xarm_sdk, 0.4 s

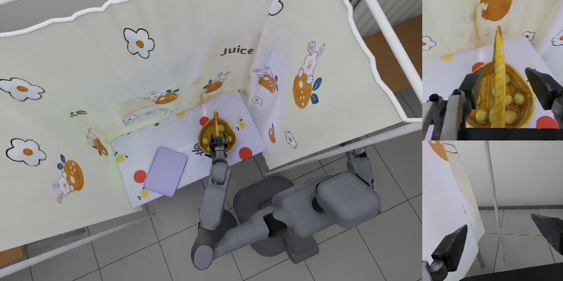R 418 -328 233, 93 26 -26, 27 -96 0, 88. L 515 257 307, 75 -29 -59, -34 -94 2, 58. Camera 233 404 1470, 22 -8 -97, -40 -92 -1
right.set_servo_cartesian([418.1, -327.8, 233.3, -179.5, -74.8, 15.2])
right.set_gripper_position(850)
left.set_servo_cartesian([515.0, 256.8, 307.2, 178.0, -53.6, -18.4])
left.set_gripper_position(556)

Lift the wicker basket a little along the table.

left.set_servo_cartesian([527.8, 252.2, 313.3, 180.0, -51.9, -18.5])
left.set_gripper_position(543)
